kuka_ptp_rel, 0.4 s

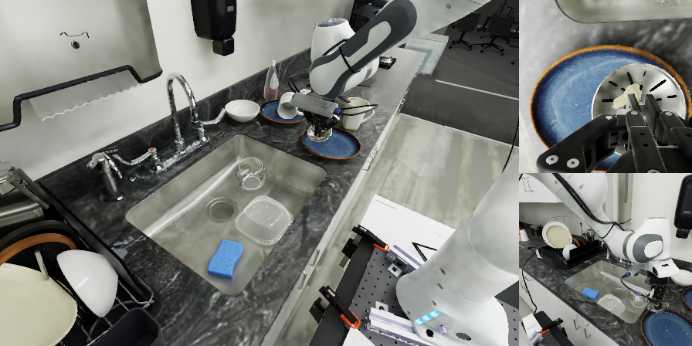R joints -19 7 -10 -131 -15 140 72, 459 -283 83, -3 -18 -98, 100 -3 -3, 12. Camera 203 456 543, 42 -63 -66, -81 -59 5

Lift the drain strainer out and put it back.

PTP_REL {A1 1.10, A2 3.62, A3 -5.76, A4 0.12, A5 -26.13, A6 4.94, A7 19.24}
GRIP(0.4)
